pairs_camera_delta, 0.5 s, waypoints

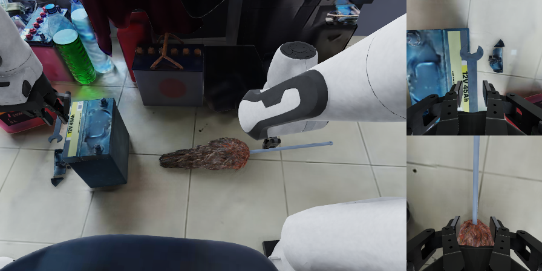R 184 5 802, 0 53 85, 7 85 -53, 45. L -376 -45 685, 0 53 85, -99 9 -6, 29. Camera 812, 0 -53 -85

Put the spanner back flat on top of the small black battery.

R: position x=+0 y=+0 z=+0 grip=+1 | L: position x=+22 y=+6 z=+18 rotation rx=+0.2 ry=-0.1 rz=-0.3 grip=-29
